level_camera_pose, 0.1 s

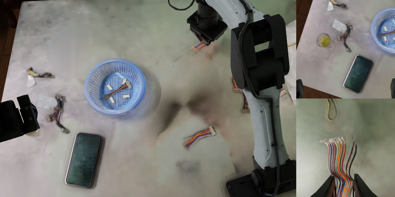R 89 811 497, 1 100 -4, 69 -3 -72, 21. L -343 542 177, -15 88 45, 96 2 28, 98. Camera 864, -10 93 36, 99 11 0
R522703374501600496569497428021 L414635294485588545596502528098

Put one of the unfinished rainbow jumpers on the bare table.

R522700375500600499569499428019
